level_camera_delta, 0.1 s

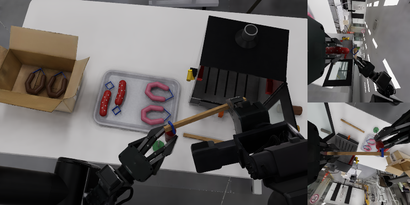R 177 605 235, -9 70 71, -25 -71 66, 10. L 34 672 186, 74 -16 65, 66 0 -75, 25. Camera 894, 0 93 37, 100 0 0

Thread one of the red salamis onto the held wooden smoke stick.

R500500500500500500490 L527496510501500499493
